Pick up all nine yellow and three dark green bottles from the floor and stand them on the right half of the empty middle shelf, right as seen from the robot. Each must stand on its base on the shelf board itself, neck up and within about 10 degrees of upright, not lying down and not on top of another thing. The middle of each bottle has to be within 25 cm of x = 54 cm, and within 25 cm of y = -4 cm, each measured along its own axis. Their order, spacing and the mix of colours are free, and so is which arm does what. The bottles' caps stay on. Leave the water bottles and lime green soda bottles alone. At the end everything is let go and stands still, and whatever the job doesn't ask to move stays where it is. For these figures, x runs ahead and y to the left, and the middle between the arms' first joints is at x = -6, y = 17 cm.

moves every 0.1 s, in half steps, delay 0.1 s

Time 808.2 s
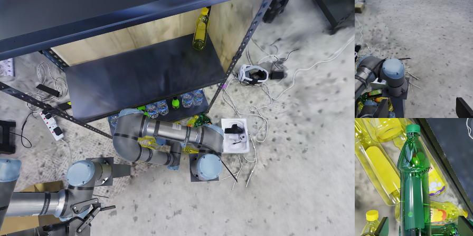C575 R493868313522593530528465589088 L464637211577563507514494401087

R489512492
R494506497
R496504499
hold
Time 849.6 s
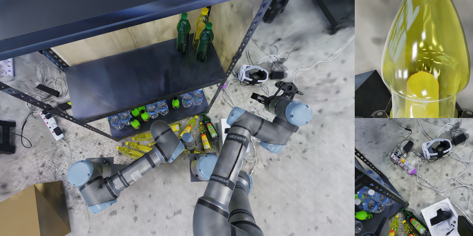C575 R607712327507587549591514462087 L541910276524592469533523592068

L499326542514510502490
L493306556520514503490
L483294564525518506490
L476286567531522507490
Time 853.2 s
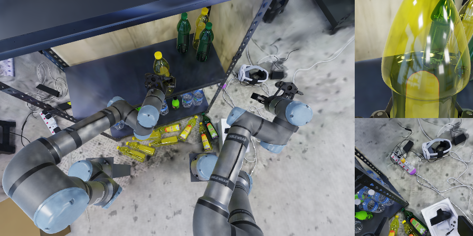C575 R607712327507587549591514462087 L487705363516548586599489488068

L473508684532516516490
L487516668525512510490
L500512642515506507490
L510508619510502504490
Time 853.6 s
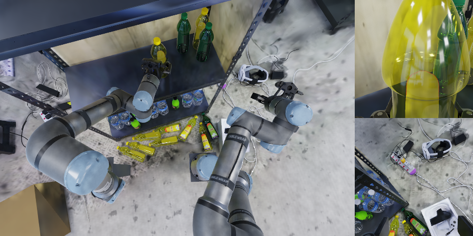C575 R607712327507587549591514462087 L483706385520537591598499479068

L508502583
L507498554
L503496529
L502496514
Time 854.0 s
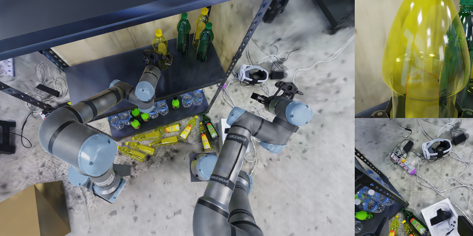C575 R607712327507587549591514462087 L484707397520535592598500479068

L499496508
L499496504
L498496502
L498496502
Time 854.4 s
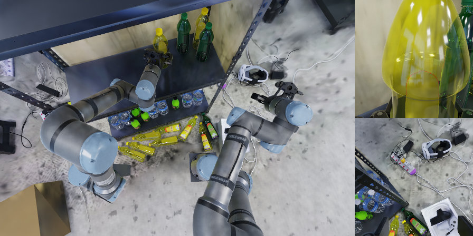C575 R607712327507587549591514462087 L484707398520535592598500479068

L500496500
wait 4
L504500515
L507502532
L510506550
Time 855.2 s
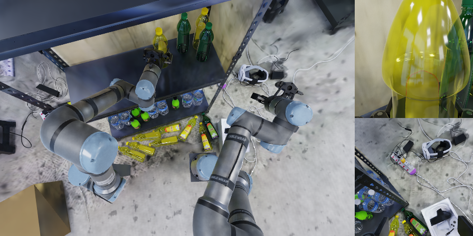C575 R607712327507587549591514462087 L484706399520534592598500479068

L512512563
L513516567
L513518567
L513520565
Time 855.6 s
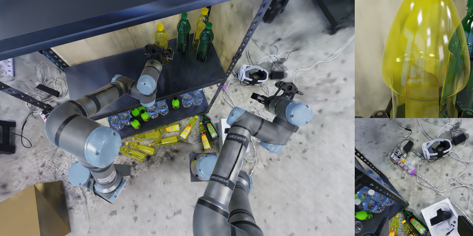C575 R607712327507587549591514462087 L486707405520534592598500479068

L512520561
L511522555
L510522550
L509524544
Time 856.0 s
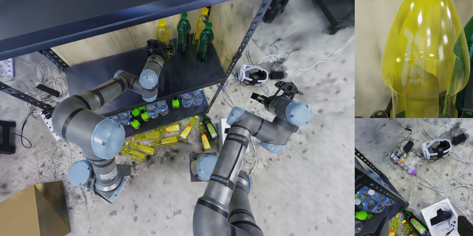C575 R607712327507587549591514462087 L487708412520534592598500479068

L507524540
L506524534
L505524527
L503522519
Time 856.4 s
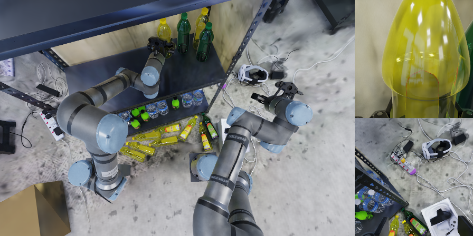C575 R607712327507587549591514462087 L488711417520534592598500479068

L502522513
L501516508498500500514
L499512504498500500513
L500508502498500500513
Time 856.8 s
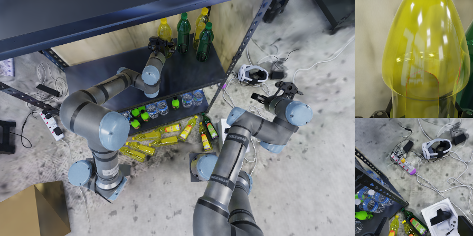C575 R607712327507587549591514462087 L489713419520534592598500479068

L500506502498500500513
L500506502498500500513
L498508502
L498508500
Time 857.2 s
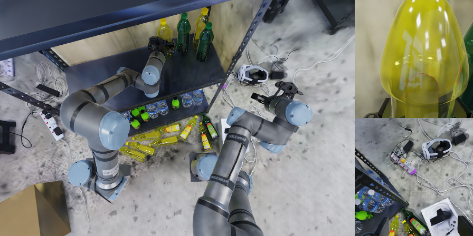C575 R607712327507587549591514462087 L489713419520534592598500479080

L498506500
L500506500
L500504500
hold
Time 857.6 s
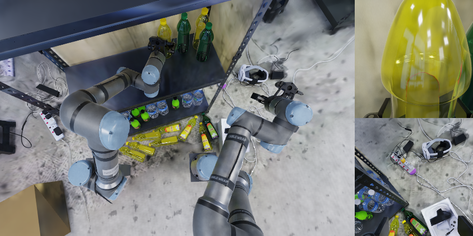C575 R607712327507587549591514462087 L489713419520535592598500479080

hold
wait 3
L496500477
L492500454
L482494416
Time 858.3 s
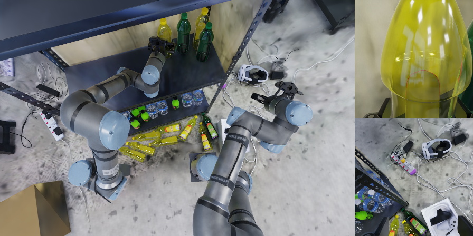C575 R607712327507587549591514462087 L488714419520535591598500479080

L477486386
L487492352497500504500
L499500325493498507500
L521516309485496514500
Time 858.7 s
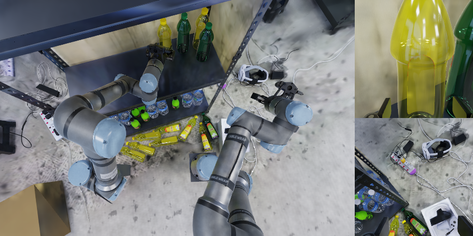C575 R607712327507587549591514462087 L486714406519536591598500479080

L538530300481496519500
L554548300476494522500
L564558302473494526500
L568568315473494526500
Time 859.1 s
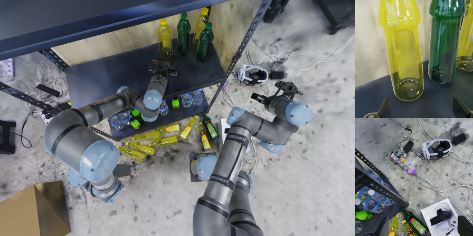C575 R607712327507587549591514462087 L490718383515544589598506481080

L570574325471496526500
L570578341473496526507
L567582355473496526507
L565590369474496524507
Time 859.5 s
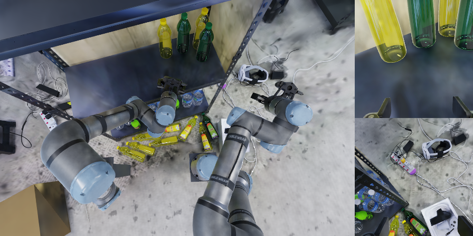C575 R607712327507587549591514462087 L499727362508556583597514481080

L565596379474496524507
L563610393472498524500
L562620401472498522500
L557630414470498521500
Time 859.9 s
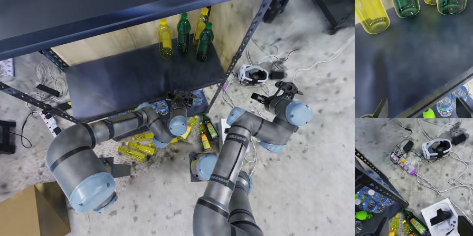C575 R607712327507587549591514462087 L506739348501565576596521481087

L555638426470500521500
L553650438470500521500
L552660446468500521500
L552676454466500521500
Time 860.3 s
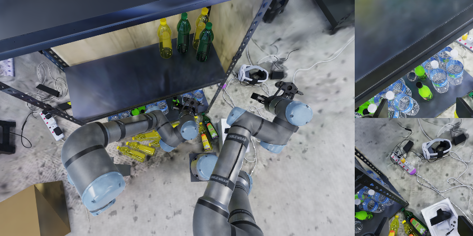C575 R607712327507587549591514462087 L513756338494574567594527478087

L551688460464500520500
L550700468462500522500
L549708474462502522500
L548712480460502522500
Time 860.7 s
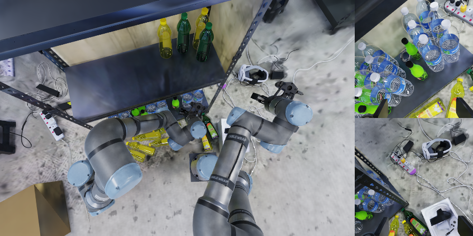C575 R607712327507587549591514462087 L519778334487582555591532474087

L545716485460502520500
L542716489460502520500
L539718495460502520500
L537718498460502520500
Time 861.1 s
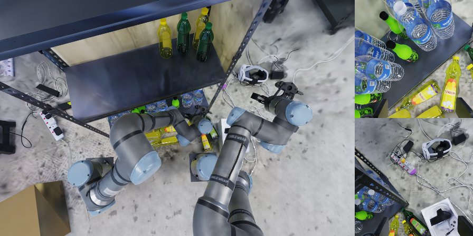C575 R607712327507587549591514462087 L525804332480589541588535467087

L536720500460502518500
L534720502460502518500
L534720504460504518500
L532720505463504516500
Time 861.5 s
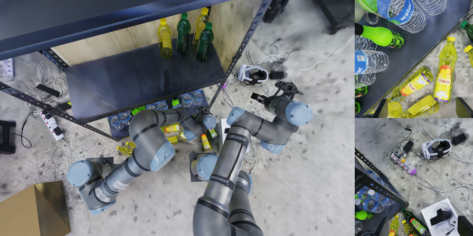C575 R607712327507587549591514462087 L529830332473593526585536461087

L531720507463504516500
L529718507463504516500
L527716507463504514500
L523702506465504512500
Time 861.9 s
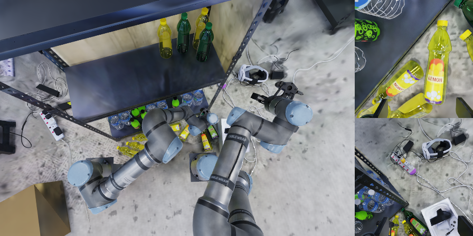C575 R607712327507587549591514462087 L533857333467594512581535454087

L521688506468502511500
L516660503472502509500
L514638502476502508500
L508596501483502505500
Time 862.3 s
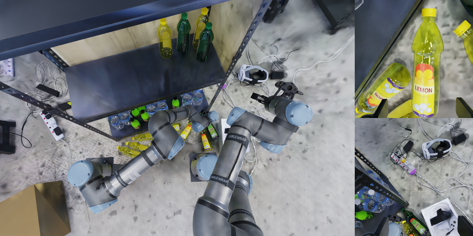C575 R607712327507587549591514462087 L536880333462593500579532448087

L504560501489502502500
L502532500494500501500
L502516500
L502506500
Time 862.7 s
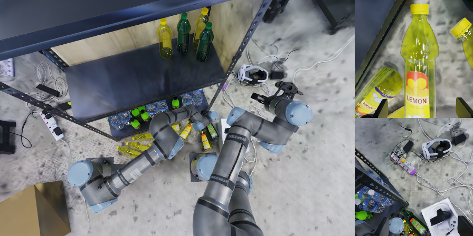C575 R607712327507587549591514462087 L537889333461592495578531446087

hold
hold
hold
hold
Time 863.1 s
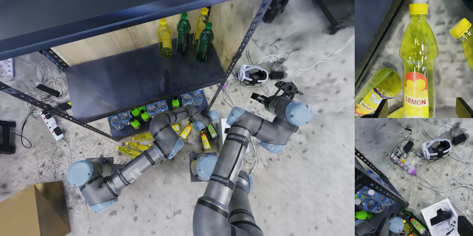C575 R607712327507587549591514462087 L537889333461592494579530446087

hold
L494516499
L486532500
L480546499
L478554498
L476558498502498498500
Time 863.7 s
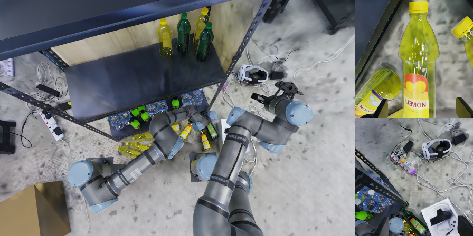C575 R607712327507587549591514462087 L536892333461592494579530446087

L476558498
L478556498
L478554498
L478552498
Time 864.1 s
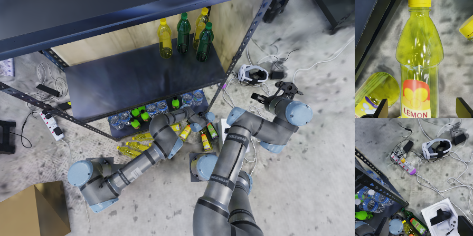C575 R607712327507587549591514462087 L533899333461592494579530447087

L480550499
L480546499
L482544499
L482542497
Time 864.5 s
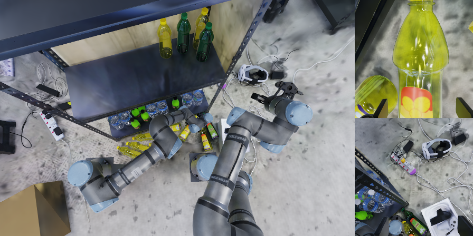C575 R607712327507587549591514462087 L530905332461592494579530447087

L484540497
L484538497
L486536500
L486532500
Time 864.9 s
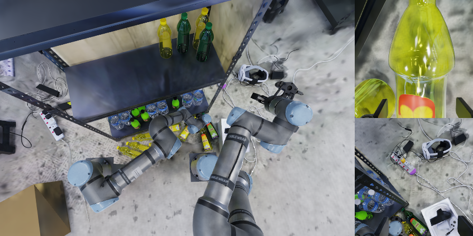C575 R607712327507587549591514462087 L528910332461592494579530447087

L488530500
L490522500
L494514501
L496508501502500500460
